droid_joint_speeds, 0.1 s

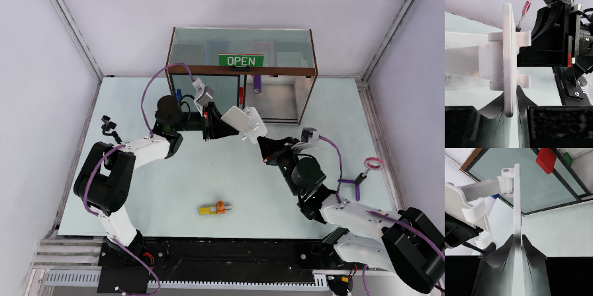R joints 40 65 19 49 18 44, 299 -92 217, 93 37 5, 30 -65 -70, 7. L joints -24 102 56 54 67 -29, 316 -8 238, -1 -100 6, -93 3 36, 5. Camera -169 6 955, 51 2 -86, 2 -100 -2

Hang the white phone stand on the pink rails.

[-0.03, 0.00, -0.04, 0.07, -0.04, 0.01, 0.79, 0.00, 0.00, 0.00, 0.00, 0.00, 0.00, 1.00]
